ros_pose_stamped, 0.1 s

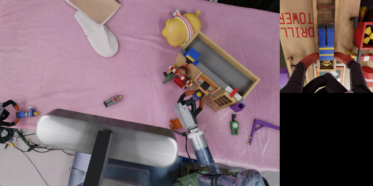R 441 -221 127, 87 -49 -9, 50 87 1, 27, tips 28 104 114, 23 126 139, 4 69 73, -14 77 67, -32 79 67. L 234 489 40, 15 -51 -85, 95 31 -1, 37, tips -17 91 121, -3 124 150, 7 71 81, 25 77 72, 45 80 77. Camera 228 -36 1111, 18 4 -98, 20 -98 0
right_pose: {position: {x: 0.4411, y: -0.2212, z: 0.1268}, orientation: {x: 0.194, y: 0.711, z: -0.169, w: 0.654}}
right_gripper: {position: 0.0275}
right_thumb: {thumb_x: 0.0283, thumb_y: 0.1036, thumb_z: 0.1145}
right_index: {index_x: 0.0226, index_y: 0.1263, index_z: 0.1389}
right_middle: {middle_x: 0.0036, middle_y: 0.0689, middle_z: 0.0733}
right_ring: {ring_x: -0.0136, ring_y: 0.0774, ring_z: 0.0675}
right_little: {little_x: -0.0325, little_y: 0.0794, little_z: 0.0674}
left_pose: {position: {x: 0.2337, y: 0.4885, z: 0.0404}, orientation: {x: 0.564, y: 0.778, z: -0.168, w: 0.220}}
left_gripper: {position: 0.0371}
left_thumb: {thumb_x: -0.0173, thumb_y: 0.0915, thumb_z: 0.1214}
left_index: {index_x: -0.0027, index_y: 0.1240, index_z: 0.1499}
left_middle: {middle_x: 0.0070, middle_y: 0.0714, middle_z: 0.0807}
left_ring: {ring_x: 0.0247, ring_y: 0.0768, ring_z: 0.0716}
left_little: {little_x: 0.0451, little_y: 0.0797, little_z: 0.0771}

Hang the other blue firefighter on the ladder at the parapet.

right_pose: {position: {x: 0.4393, y: -0.2204, z: 0.1208}, orientation: {x: 0.194, y: 0.712, z: -0.168, w: 0.654}}
right_gripper: {position: 0.0006}
right_thumb: {thumb_x: 0.0284, thumb_y: 0.1034, thumb_z: 0.1147}
right_index: {index_x: 0.0226, index_y: 0.1260, index_z: 0.1388}
right_little: {little_x: -0.0325, little_y: 0.0794, little_z: 0.0673}
left_pose: {position: {x: 0.2337, y: 0.4886, z: 0.0405}, orientation: {x: 0.564, y: 0.778, z: -0.168, w: 0.220}}
left_gripper: {position: 0.0433}
left_thumb: {thumb_x: -0.0173, thumb_y: 0.0921, thumb_z: 0.1205}
left_index: {index_x: -0.0026, index_y: 0.1232, index_z: 0.1497}
left_ring: {ring_x: 0.0247, ring_y: 0.0768, ring_z: 0.0717}
